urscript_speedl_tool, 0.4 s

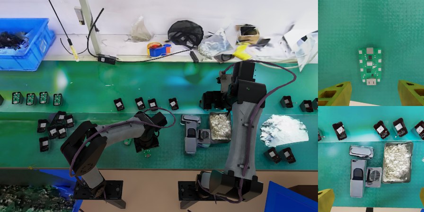R 241 606 407, -2 89 46, 100 2 1, 94. L -49 870 325, 1 100 0, 96 -1 29, 52. Camera 918, 1 84 54, 100 -1 0

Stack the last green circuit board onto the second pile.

speedl(in_tool([0.000, 0.000, 0.000, 0.00, 0.00, 0.00]), a=5) # right
rq_move(0) # right
speedl(in_tool([0.000, -0.001, 0.010, 0.00, 0.00, 0.00]), a=5) # left
rq_move(114) # left
